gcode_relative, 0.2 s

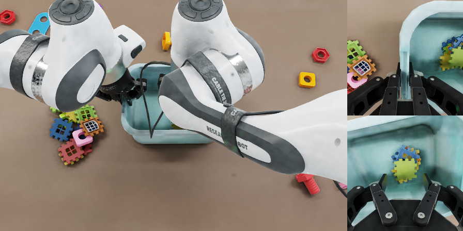R 493 -19 98, -3 2 -100, -12 -99 -1, 70. L 489 130 101, 1 -12 -99, 7 -99 12, 14. Camera 150 0 856, 38 2 -93, 6 -100 1

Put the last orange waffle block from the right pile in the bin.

T1 G91 G1 X0.0 Y-19.9 Z33.4 A0.8 B0.0 C-1.7 S70.5
T2 G91 G1 X0.0 Y0.0 Z0.0 A0.0 B0.0 C0.0 S0.1
